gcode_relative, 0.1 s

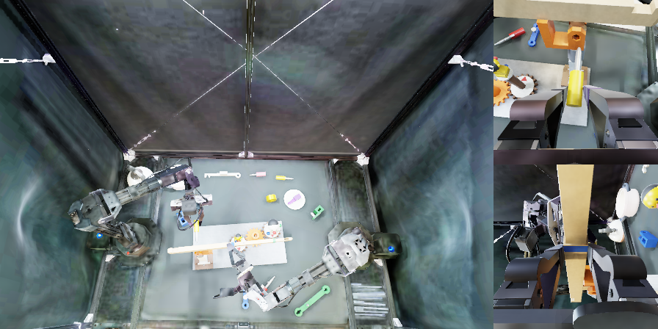R -56 56 237, 80 59 1, -1 2 -100, 24. L 34 188 206, -69 -11 -71, -19 98 3, 17. Camera -232 12 1256, 45 -1 -90, 1 -100 2

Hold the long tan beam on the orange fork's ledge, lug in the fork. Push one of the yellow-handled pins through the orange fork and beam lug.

T1 G91 G1 X0.0 Y0.0 Z0.0 A0.0 B0.0 C0.0 S0.2
T2 G91 G1 X0.1 Y0.1 Z0.3 A0.0 B0.0 C0.0 S0.0
